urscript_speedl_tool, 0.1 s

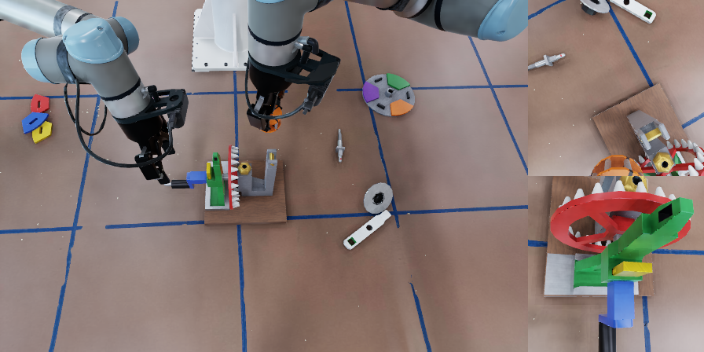R -182 676 339, 23 94 -26, 2 -28 -96, 86. L 34 548 392, 2 100 0, -43 1 -90, 51. Camera 804, 4 90 43, 100 -4 0

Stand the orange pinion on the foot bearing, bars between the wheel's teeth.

speedl(in_tool([0.000, 0.000, 0.000, 0.00, 0.00, 0.00]), a=5) # right
rq_move(2) # right
speedl(in_tool([-0.039, 0.194, 0.116, -0.03, -0.01, -0.91]), a=5) # left
rq_move(224) # left
